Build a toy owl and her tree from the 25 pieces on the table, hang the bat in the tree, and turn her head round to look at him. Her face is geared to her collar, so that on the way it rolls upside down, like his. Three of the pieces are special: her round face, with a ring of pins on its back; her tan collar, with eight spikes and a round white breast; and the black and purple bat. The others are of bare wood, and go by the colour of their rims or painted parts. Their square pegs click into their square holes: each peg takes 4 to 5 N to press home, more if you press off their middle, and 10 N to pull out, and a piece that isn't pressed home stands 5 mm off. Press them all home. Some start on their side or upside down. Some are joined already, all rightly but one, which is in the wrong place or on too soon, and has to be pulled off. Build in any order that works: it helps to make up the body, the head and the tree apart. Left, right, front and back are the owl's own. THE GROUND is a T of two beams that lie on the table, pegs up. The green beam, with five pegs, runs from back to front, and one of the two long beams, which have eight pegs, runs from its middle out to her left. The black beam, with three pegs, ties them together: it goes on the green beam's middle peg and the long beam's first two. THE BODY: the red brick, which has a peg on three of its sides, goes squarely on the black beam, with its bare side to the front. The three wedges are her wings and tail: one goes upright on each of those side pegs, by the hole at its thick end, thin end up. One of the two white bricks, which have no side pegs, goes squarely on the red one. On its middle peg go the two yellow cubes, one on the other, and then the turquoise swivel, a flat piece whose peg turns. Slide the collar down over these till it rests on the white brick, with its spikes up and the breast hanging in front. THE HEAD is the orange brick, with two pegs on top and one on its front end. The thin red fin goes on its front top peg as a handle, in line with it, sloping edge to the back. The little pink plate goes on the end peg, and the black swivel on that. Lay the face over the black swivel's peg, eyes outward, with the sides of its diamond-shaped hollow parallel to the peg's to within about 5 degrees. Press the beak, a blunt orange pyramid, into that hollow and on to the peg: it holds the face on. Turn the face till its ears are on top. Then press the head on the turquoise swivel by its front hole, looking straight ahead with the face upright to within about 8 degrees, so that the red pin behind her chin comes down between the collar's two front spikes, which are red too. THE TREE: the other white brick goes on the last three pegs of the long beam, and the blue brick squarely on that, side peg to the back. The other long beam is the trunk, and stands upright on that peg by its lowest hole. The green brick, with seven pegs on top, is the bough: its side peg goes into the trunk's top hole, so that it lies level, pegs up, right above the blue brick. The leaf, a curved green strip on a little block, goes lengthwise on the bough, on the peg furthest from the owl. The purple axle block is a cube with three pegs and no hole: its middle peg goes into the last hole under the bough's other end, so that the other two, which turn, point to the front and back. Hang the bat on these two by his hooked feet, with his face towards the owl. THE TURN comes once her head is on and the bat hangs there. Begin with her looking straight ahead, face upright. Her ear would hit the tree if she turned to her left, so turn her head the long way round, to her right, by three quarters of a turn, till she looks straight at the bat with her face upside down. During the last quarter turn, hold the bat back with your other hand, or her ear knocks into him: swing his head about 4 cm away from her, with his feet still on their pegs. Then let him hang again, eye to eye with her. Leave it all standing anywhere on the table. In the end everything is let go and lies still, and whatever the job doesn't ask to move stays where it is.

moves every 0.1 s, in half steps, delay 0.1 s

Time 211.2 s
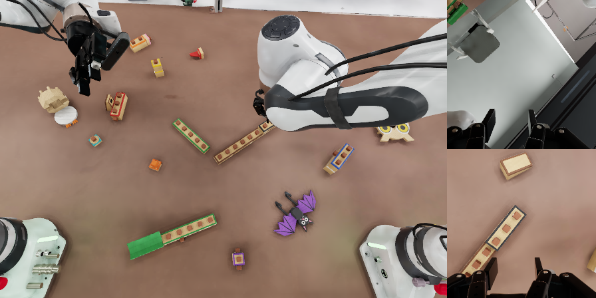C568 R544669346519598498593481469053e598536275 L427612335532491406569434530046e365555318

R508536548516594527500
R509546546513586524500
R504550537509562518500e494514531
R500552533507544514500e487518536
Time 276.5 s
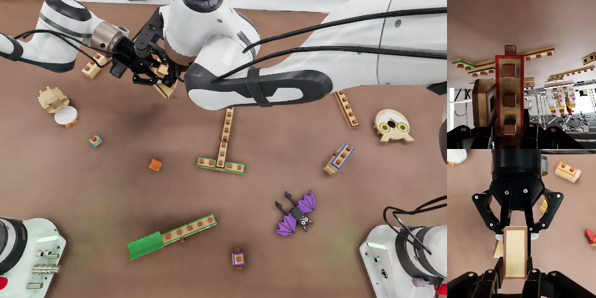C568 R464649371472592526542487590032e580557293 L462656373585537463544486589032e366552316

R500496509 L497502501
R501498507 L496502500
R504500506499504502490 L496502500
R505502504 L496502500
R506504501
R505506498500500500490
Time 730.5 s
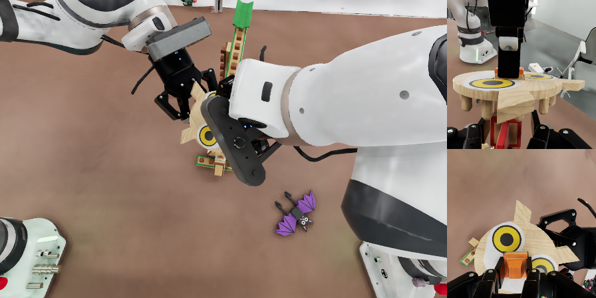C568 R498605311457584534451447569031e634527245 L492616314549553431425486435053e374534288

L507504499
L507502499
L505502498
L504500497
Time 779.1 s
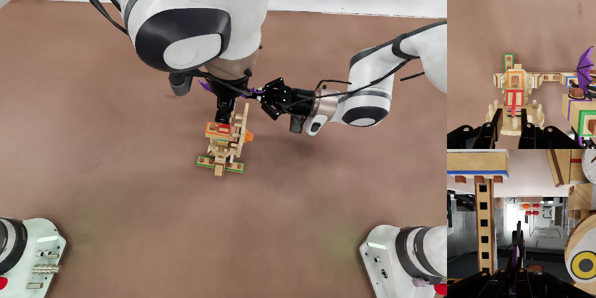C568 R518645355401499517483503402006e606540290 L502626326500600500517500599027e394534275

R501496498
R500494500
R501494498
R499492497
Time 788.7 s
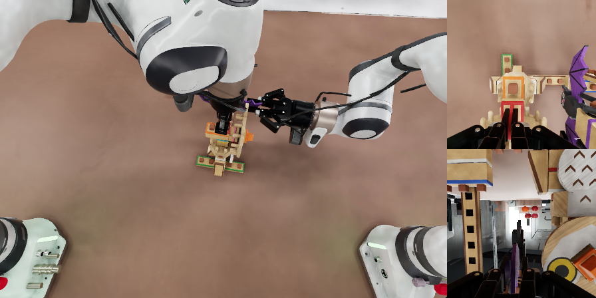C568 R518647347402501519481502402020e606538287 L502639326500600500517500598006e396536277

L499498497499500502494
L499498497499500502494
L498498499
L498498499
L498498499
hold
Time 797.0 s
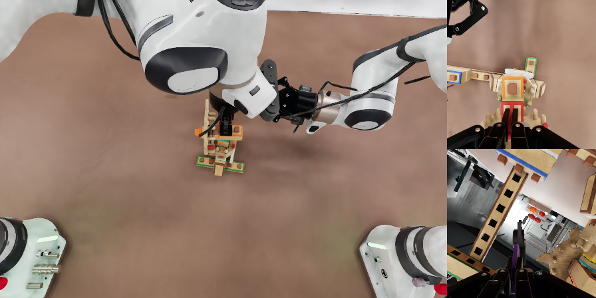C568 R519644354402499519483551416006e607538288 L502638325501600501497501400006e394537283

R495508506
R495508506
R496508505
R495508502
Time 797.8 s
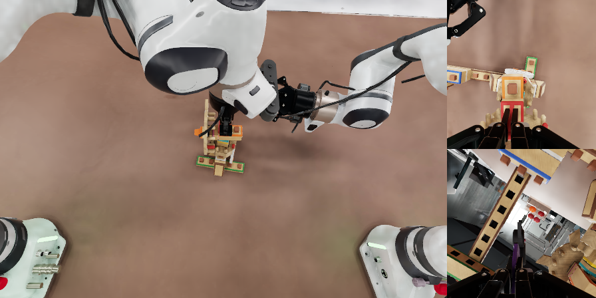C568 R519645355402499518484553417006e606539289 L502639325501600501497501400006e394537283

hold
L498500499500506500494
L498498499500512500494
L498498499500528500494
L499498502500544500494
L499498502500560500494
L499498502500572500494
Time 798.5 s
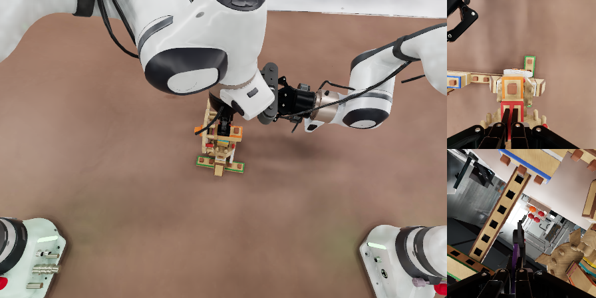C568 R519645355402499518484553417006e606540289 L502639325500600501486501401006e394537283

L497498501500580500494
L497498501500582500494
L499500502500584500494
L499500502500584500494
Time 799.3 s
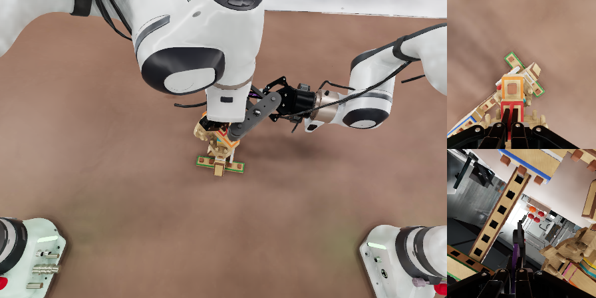C568 R519645355402499518484553417006e606540289 L501638325501600500421501439006e393536283

L504502506500584500494
L504502506500584500494
L506502507500584500494
L506502507498584499494
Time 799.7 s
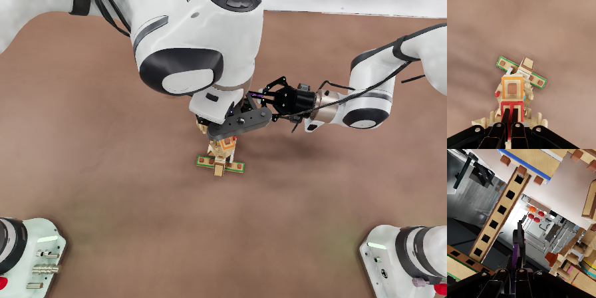C568 R519645355402499518484553417006e606540289 L501638325501600501403501475006e392536284

L505502509498576499494
L505502509498568499494
L505502509498552499494
L506502507498540499494
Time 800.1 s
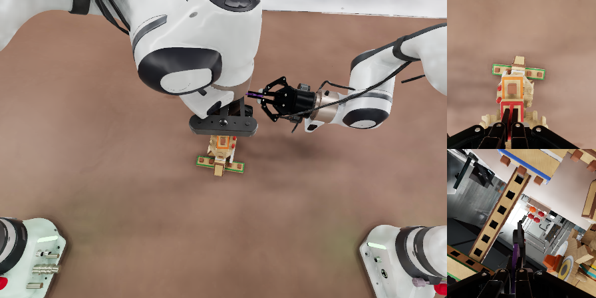C568 R519645355402499518484553417006e606540289 L501638325501600500400501510006e391536285

L506500507498528499494
L506500507498518499494
L506500507498512499494
L506500507498510499494
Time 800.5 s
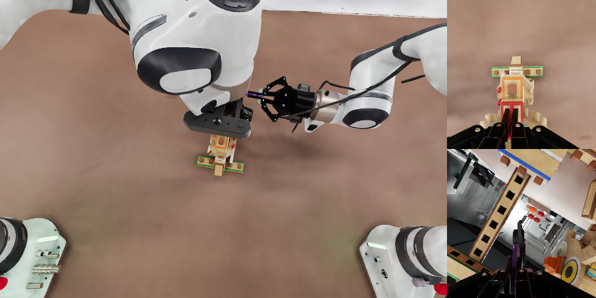C568 R519645355402499518484553417006e606540289 L501638325501600500402501520006e391537285

L506500507498510499494
L505500509498508499494
L505500509497506501494
L504500506
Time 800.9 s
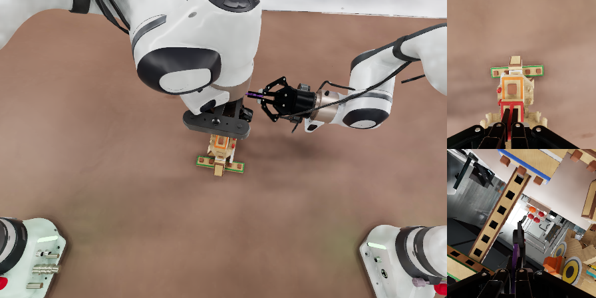C568 R519645355402499518484553417006e606540289 L501638325501600501403501523006e391537286

L505500504
L505500504
L504500502
hold
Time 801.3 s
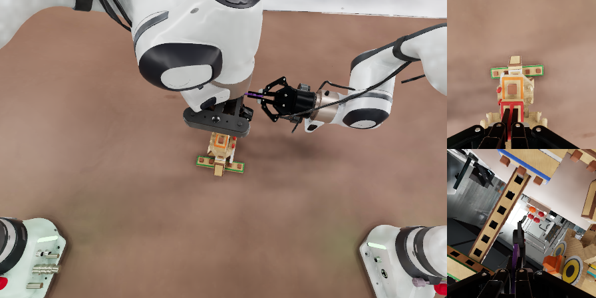C568 R519645355402499518484553417006e606540289 L501639325500600499403500524006e391537288

hold
R499500497496500500494
R500502496491500500494
R500504491484500501494
R499506488474500503494
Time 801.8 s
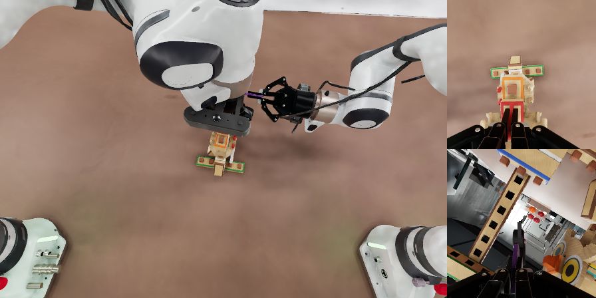C568 R519645354402499518484553417006e606539289 L501639326500600499403500524006e391538288

R497506483464500505494
R496508480459502507494
R496504480455502507494
R496504480455502507494
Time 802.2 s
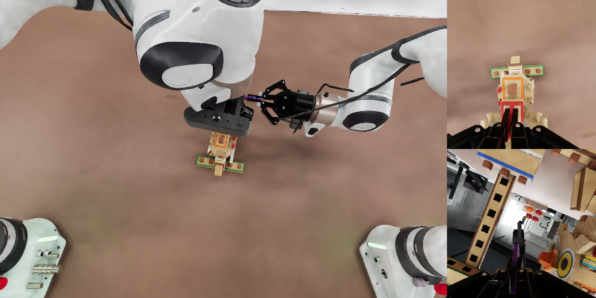C568 R518647352402500518483540410006e606539289 L501639325500600499403500524006e391538288

R496502485466502506494
R496500485466502506494
R497500483463502507494
R496500485469502505494
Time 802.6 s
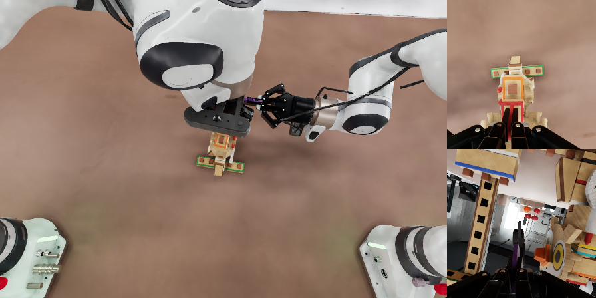C568 R518647350402500518482524404006e606539288 L501639325500600499403500524006e391538288

R498500486469502505494
R498498486469502505494
R497498488473502505494
R496498489476502504494
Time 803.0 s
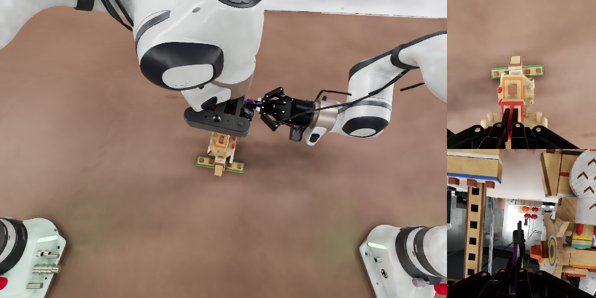C568 R518648348402501518482511402006e606539288 L501639325500600499403500524006e391538288

R497498492483500503494
R498498495488500503494
R498496495492500503494
R498496495492500503494
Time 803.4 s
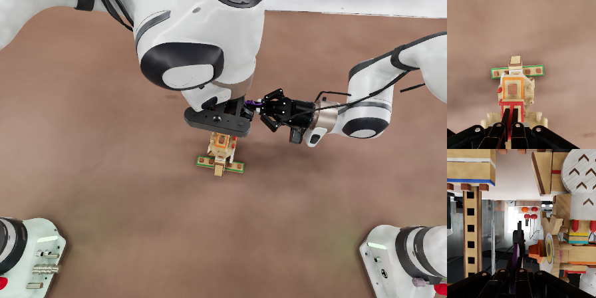C568 R518648347402501518482505402006e606539287 L501639325500600499403500524006e391538288

R497496496492500503494
R497496496495500502494
R499496497
R498496499
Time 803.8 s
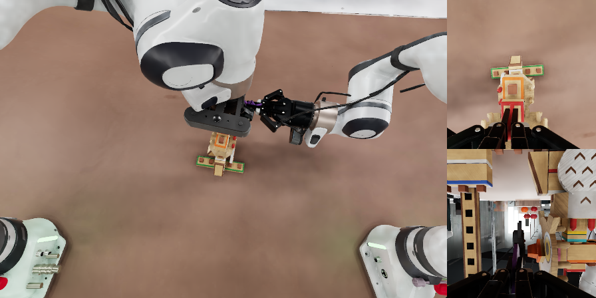C568 R518648347402501518482503402006e606539287 L501639325500600499403500524006e391538288

R498496499
R498498499500500500520 L500500500500500500520
R498500499500500500520 L503500499500500500520
R507500499500500500520 L503490499500500500520
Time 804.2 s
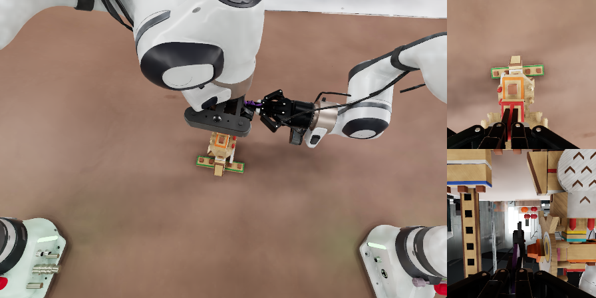C568 R518648347402502518482502402011e606539287 L502638325500600499403500524012e391538288

R518492500501500503508 L501482498499500502507
R537486502 L497464501
R555482501505500504500 L493450501
R582476495506498505500 L487424500
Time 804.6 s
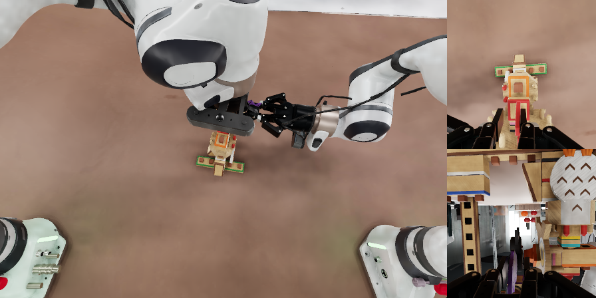C568 R520651345402504519481500402025e607538287 L503636326502600500403501524026e392538287

R604470490507498508500 L486402498
R622466485507498508500 L485384491
R630466482507498508500 L484374488
R619466483509500509500 L484384488495504502500
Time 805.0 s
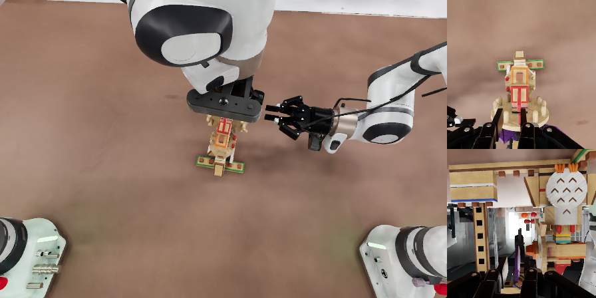C568 R534652343402505519481499402025e612537287 L504623327501600502403500522026e391536285

R603464484509500509500 L484400488493506501500
R572466488509498509500 L485430489493506501500
R549468490510496507500 L485454489490506502500
R527470495510496507500 L485478489490506502500
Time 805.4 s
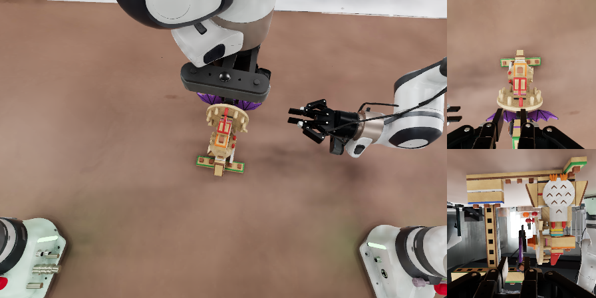C568 R549651341402505520480499402025e618535286 L503608327501600504402500522026e390535282

R512470497510496507500 L486492487490506502500
R506470501508496506500 L488500488490506502500
R506472501508496506500 L486502487490506502500
R506472501508496506500 L486502487490506502500
R505472503508498506500 L486502487490506502500
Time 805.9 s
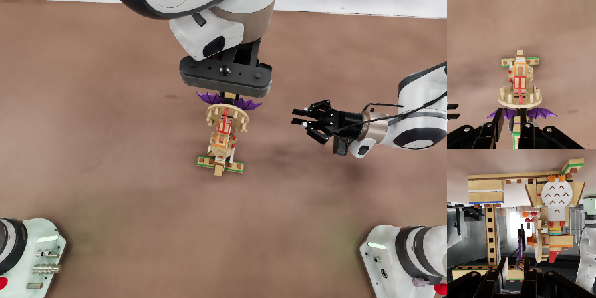C568 R551651340402504519481499402025e619535286 L503606327501600503402501522026e390535281

R505476503508498506500 L488500492492506503500
R505484504505498503500 L490500498495504502500
R502492501 L496498500
hold
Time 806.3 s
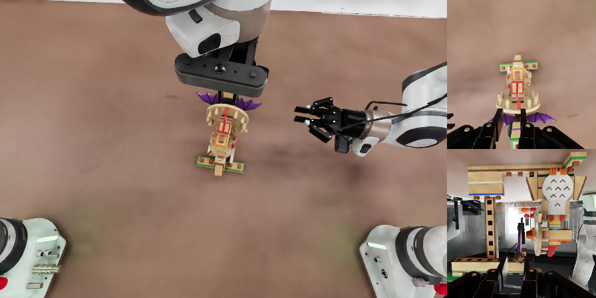C568 R552647341402502518482502402025e620535285 L502606326500600500403500524026e390535282

hold
R497504501
R497504501
R497504501
R497504501
R497504501
R497504501
R497504501
R497504501
R499504502
R499504502
R499504502
R501504503
R501504503
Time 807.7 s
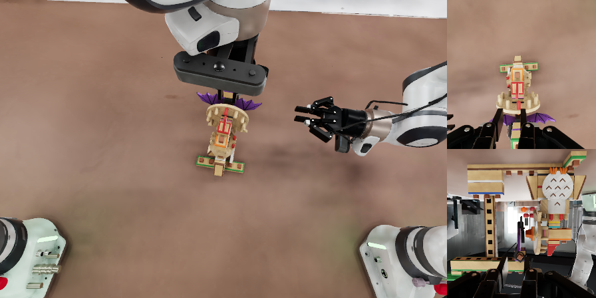C568 R552647340402501518482502402025e620534284 L502606326500600499403500524026e390535282

R501504503
R501504503
R499504502
R499504502
R499504502
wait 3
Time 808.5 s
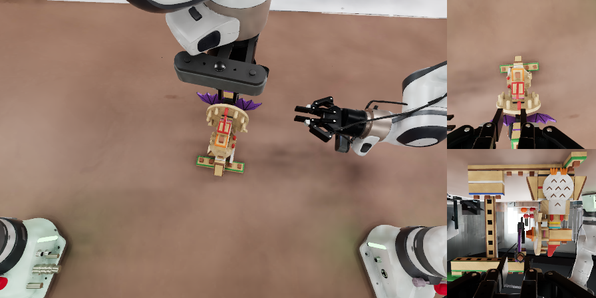C568 R552647341402502518482502402025e620534285 L502606326500600499403501525026e390535282

hold
hold
hold
hold
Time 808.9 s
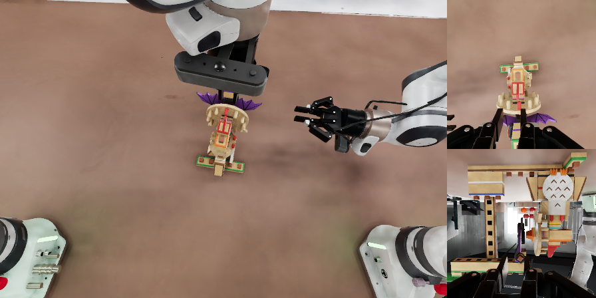C568 R552648341402502518482502402025e620535285 L502606325500600499403500525026e390535282

hold
hold
hold
hold
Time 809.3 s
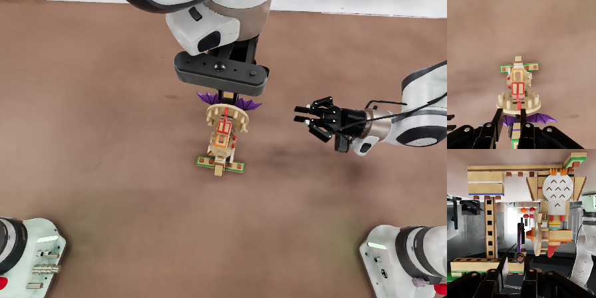C568 R552648341402502518482502402025e620535285 L502606325500600499403500525026e390535282

done
